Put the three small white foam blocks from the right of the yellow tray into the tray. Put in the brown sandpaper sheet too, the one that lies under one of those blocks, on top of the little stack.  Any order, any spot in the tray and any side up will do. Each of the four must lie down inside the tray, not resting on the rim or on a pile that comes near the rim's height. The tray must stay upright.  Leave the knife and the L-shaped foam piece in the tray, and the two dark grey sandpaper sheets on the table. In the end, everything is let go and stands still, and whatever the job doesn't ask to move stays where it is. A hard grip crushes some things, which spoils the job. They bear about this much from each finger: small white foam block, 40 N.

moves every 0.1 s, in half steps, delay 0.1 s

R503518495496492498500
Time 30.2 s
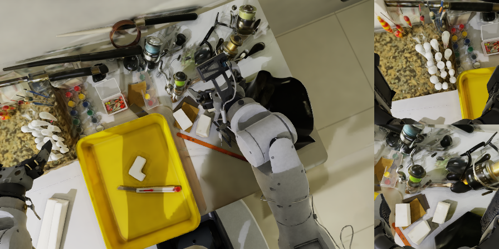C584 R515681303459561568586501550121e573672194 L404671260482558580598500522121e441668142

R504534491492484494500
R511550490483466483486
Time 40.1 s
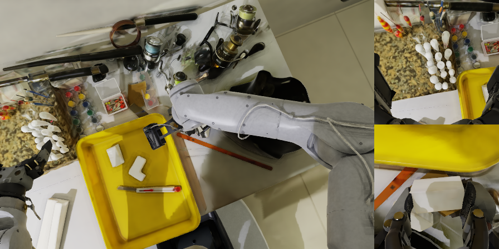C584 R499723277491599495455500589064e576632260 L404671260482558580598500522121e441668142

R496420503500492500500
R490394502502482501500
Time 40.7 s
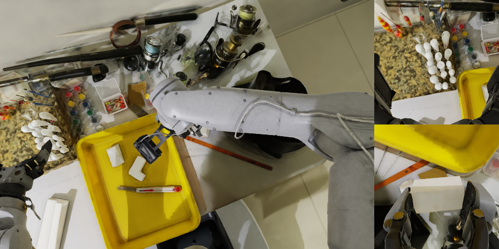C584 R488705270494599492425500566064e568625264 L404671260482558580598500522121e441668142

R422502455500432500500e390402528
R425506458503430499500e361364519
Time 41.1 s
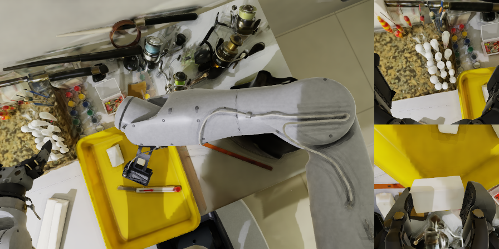C584 R474709261496599488404499526064e547611266 L404671260482558580598500522121e441668142

R471580486504460495500e414512475
R487574490501486498500
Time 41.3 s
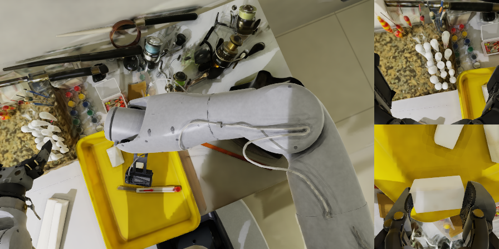C584 R470717259499599489400500510064e538610265 L404671260482558580598500522121e441668142

R496550498
R501532498e472500489
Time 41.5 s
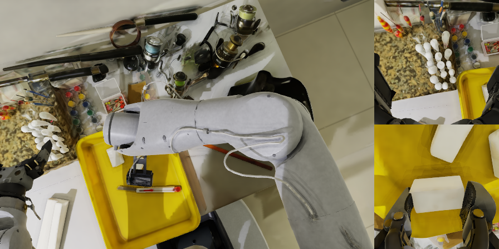C584 R470723259499599489400500508064e534612263 L404671260482558580598500522121e441668142

R496514500e477488492
R499502506
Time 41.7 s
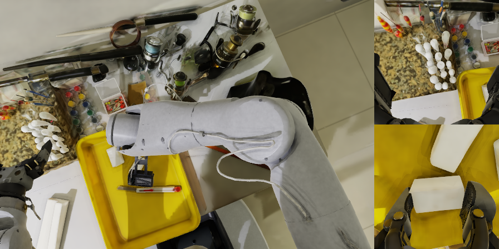C584 R470725258499599489400500509064e533613262 L404671260482558580598500522121e441668142

R499498506
R500498504
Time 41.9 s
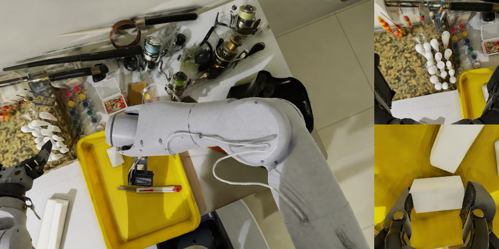C584 R470725259499599489400500509064e532612262 L404671260482558580598500522121e441668142

R498498504
R498498504
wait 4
R500498500500500500514
R500498500500500500513
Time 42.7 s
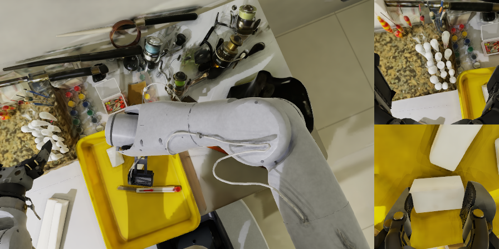C584 R470724259499599490400500509067e532612262 L404671260482558580598500522121e441668142

R500478500500500500509e487464499
R503460499e487444500
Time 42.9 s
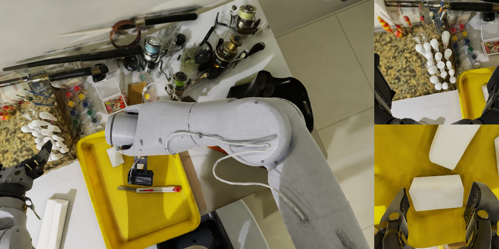C584 R470723258498599489400499510076e531609262 L404671260482558580598500522121e441668142

R522438510501514498500
R542426515498530499500
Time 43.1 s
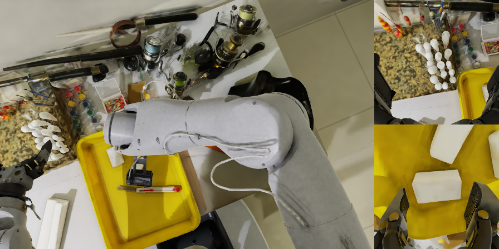C584 R471718259499599489401500513076e533603263 L404671260482558580598500522121e441668142

R552444520497550501500
R552468522496564503500e561456515
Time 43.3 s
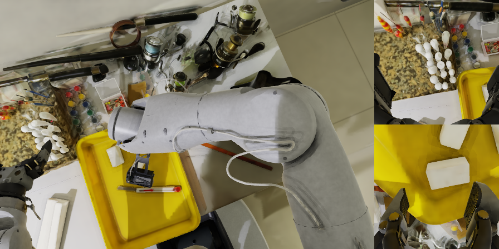C584 R476711261496599489405500530076e539598265 L404671260482558580598500522121e441668142

R554488516496566500505e558472514
R554494521498566499505
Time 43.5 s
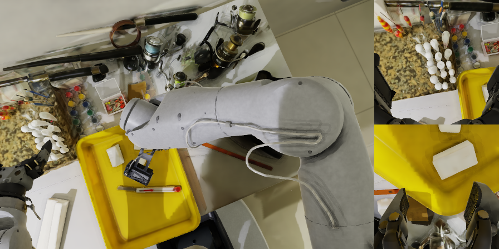C584 R480710263493599489415500553078e545595267 L404671260482558580598500522121e441668142

R549500514496568503505
R548500511496568503500
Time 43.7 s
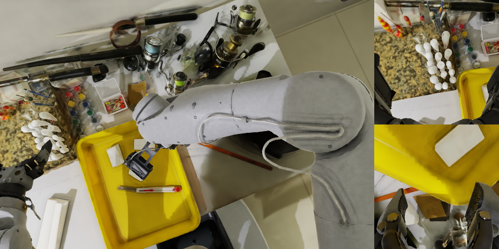C584 R485710265489599491431499573081e551595268 L404671260482558580598500522121e441668142

R546500510495566502500
R546500510496566503500e578518503
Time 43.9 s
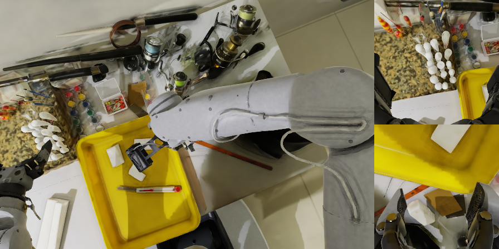C584 R489710266486599493451499587082e557595268 L404671260482558580598500522121e441668142

R548500511498568504500e584524500
R547500504495568506500
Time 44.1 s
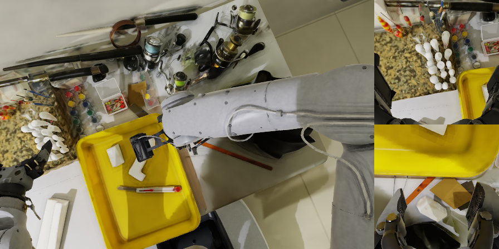C584 R493710269483599497474498597082e565597268 L404671260482558580598500522121e441668142

R553502509495566506500
R559504515497568505500
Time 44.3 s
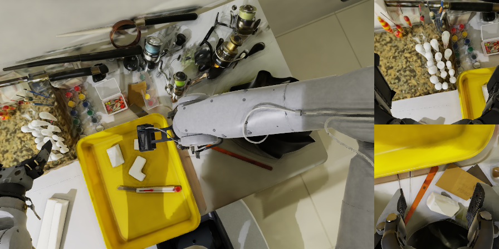C584 R499710270481598501499499600082e572598268 L404671260482558580598500522121e441668142

R568512516498552504500
R572520516496534503500
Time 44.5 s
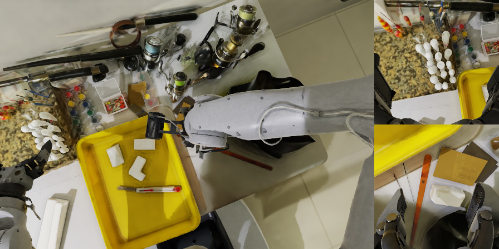C584 R505711273480598505519499598082e579600266 L404671260482558580598500522121e441668142

R558524514497518501500e555524482
R539522507498506499500e535522487
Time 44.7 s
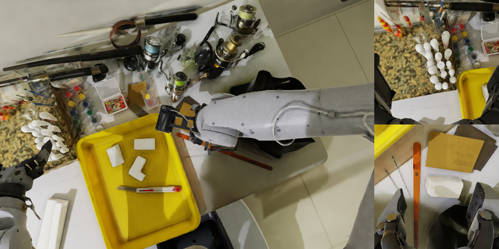C584 R511713275480598506526499597082e584601265 L404671260482558580598500522121e441668142

R514512498
R504504500
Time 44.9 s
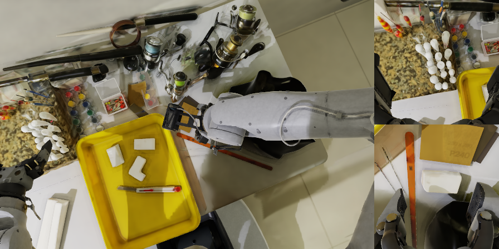C584 R513714275481598506526500597082e586603264 L404671260482558580598500522121e441668142

hold
hold
